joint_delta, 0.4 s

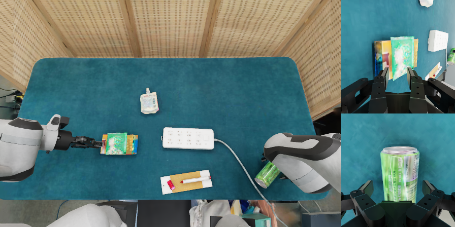R joints 18 3 -50 -166 13 160 -45, 257 -419 33, -8 10 -99, -69 -72 -1, 85. L joints 37 9 0 -153 -47 121 29, 300 316 67, 6 -75 -66, 3 -66 75, 32. Camera 146 -6 854, 37 3 -93, 7 -100 0

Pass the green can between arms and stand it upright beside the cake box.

R498507500503503497496501 L511364522545599382357553
